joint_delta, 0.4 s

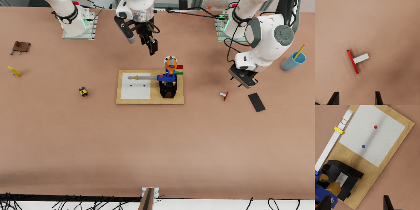R joints 46 8 9 -109 -3 122 114, 356 -21 298, 6 6 -100, -84 -54 -8, 70. L joints 74 -19 -88 -146 -31 141 58, 433 436 133, 0 -1 -100, -75 -66 1, 50. Camera 840 27 936, -32 0 -95, -1 100 0

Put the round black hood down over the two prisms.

R499491502487500499490501 L500500500500500500500499
